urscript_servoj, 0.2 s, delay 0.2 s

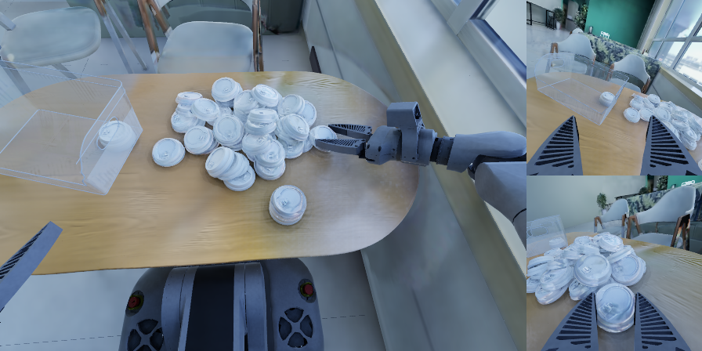R joints -34 -43 -31 -34 35 3 69, 648 -295 32, 52 73 -44, 75 -64 -17, 66. L joints 141 -16 -8 -168 -17 32 -11, 358 250 186, 93 -2 -35, 10 -94 32, 119. Camera 254 -87 545, 48 -5 -88, -6 -100 3
servoj([-0.5890, -0.7576, -0.5454, -0.5982, 0.6059, 0.0491, 1.2057]) # right
rq_move(114) # right
servoj([2.4584, -0.2867, -0.1446, -2.9406, -0.2963, 0.5545, -0.1908]) # left
rq_move(2) # left

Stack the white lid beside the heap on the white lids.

servoj([-0.6211, -0.8150, -0.5262, -0.6583, 0.6312, 0.0272, 1.2184]) # right
rq_move(139) # right
